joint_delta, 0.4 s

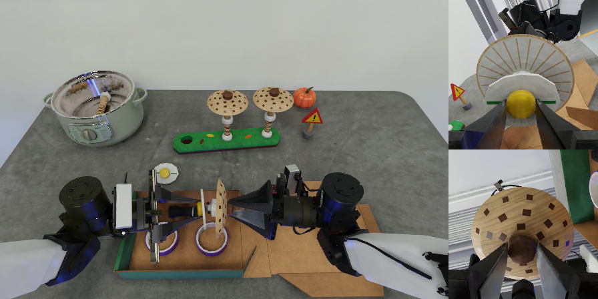R joints 15 99 36 63 -71 103, 299 -54 171, 7 100 -1, -26 1 -96, 26. L joints -22 97 36 54 59 30, 299 20 166, 15 -99 -6, -92 -12 -38, 26. Camera 73 -34 605, 65 0 -76, 0 -100 0

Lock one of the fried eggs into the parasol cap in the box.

R496506513517476413474 L525516523502587342474
